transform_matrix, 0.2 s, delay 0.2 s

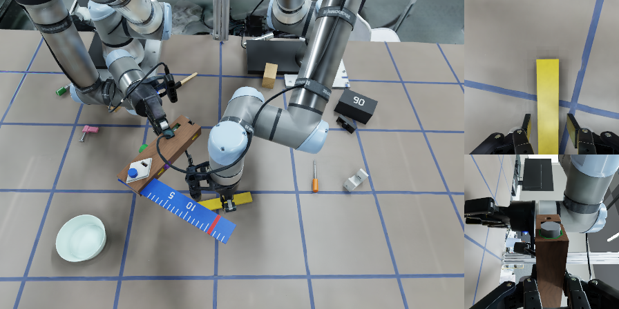R 507 -120 224, 84 54 1, -3 2 100, 31. L 587 16 34, 0 0 -100, -98 -22 0, 50. Camera 891 -2 803, -51 5 -86, 1 100 5
right matrix: -0.535 -0.026 0.844 0.507 0.844 0.015 0.535 -0.120 -0.027 1.000 0.014 0.224; gripper: 0.031
left matrix: 0.216 -0.976 0.004 0.587 -0.976 -0.216 0.001 0.016 0.000 -0.004 -1.000 0.034; gripper: 0.050

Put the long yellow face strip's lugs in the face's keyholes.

right matrix: -0.535 -0.026 0.844 0.507 0.844 0.013 0.536 -0.120 -0.024 1.000 0.015 0.224; gripper: 0.000
left matrix: 0.219 -0.976 0.005 0.588 -0.976 -0.219 0.000 0.016 0.001 -0.005 -1.000 0.029
